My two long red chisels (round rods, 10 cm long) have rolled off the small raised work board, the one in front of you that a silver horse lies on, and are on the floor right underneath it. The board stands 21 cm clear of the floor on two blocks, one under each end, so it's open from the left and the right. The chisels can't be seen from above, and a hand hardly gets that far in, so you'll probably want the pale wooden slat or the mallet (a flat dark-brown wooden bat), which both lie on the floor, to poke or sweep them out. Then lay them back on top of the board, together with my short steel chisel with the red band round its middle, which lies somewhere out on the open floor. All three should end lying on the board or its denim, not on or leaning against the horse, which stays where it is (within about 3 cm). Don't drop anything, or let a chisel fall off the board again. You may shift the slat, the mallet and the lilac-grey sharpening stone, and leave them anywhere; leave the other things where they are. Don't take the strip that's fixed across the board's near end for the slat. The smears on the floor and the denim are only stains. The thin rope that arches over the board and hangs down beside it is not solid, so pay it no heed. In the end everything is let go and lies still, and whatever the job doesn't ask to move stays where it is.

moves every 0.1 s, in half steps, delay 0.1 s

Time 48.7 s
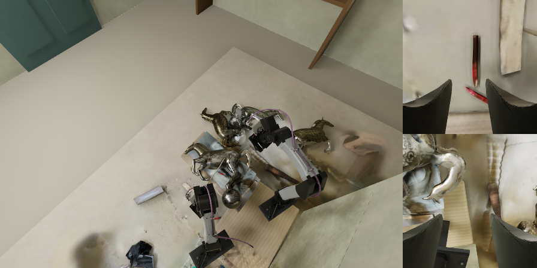C562 R584768376474590535573494568060 L503860303474593525569500573042

L510516488
L510510488
L510506488
L510506488
L510506488
L512506489
L510506488
L510506488
L510506488
L510506488
L510506488
L510506488
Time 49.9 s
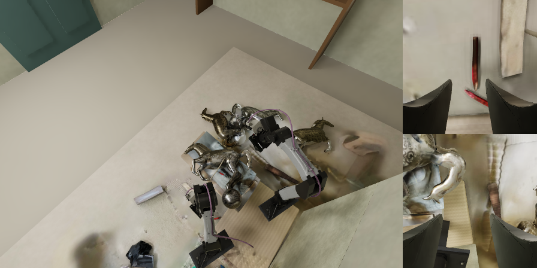C562 R584768376474590535573494568060 L503862304474594524569500573042

L510506488
L506504490
L504502490
L504502490
L504502490
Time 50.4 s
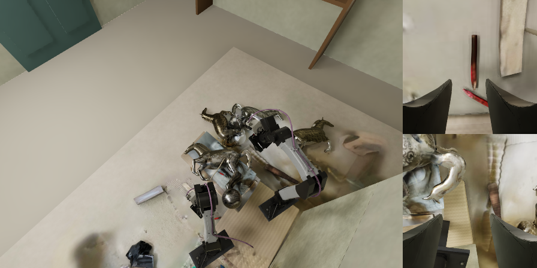C562 R584768376474590535573494568060 L504862303474594524568500574042

L504502490
L502502489
L502502489
L502502489
L502502489
L502502489
L503500492
L502500494
hold
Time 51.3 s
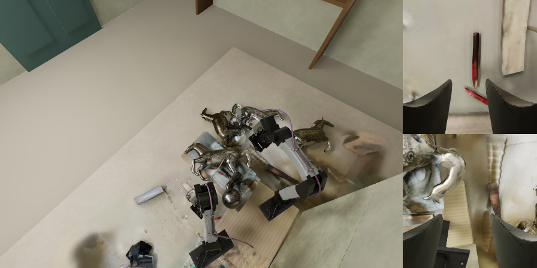C562 R584768376474590535573494568060 L504863302474594523568500574042

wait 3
L506522506500502500500
L512546515500504500500
L511556512
L505550515
L499544516
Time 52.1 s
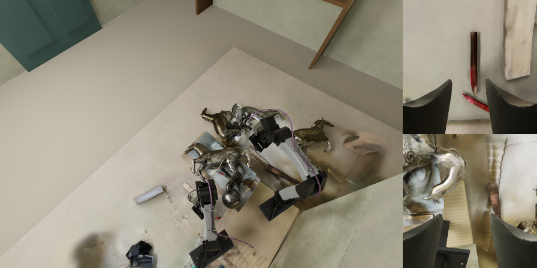C562 R584768376474590535573494568060 L506870302475594522569501572042

L499544513
L500536504
L502528497
L503516495
L501516491497502498500
